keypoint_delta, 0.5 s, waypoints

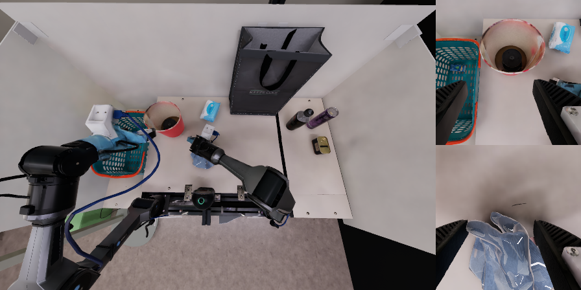R -72 658 193, -3 95 30, 93 14 -35, 88. L -298 424 178, 1 80 60, 100 0 -1, 86. Camera 690, 0 96 28, 100 0 0

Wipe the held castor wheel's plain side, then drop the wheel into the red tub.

R502502496500504497511500490 L500500500495500500504500500
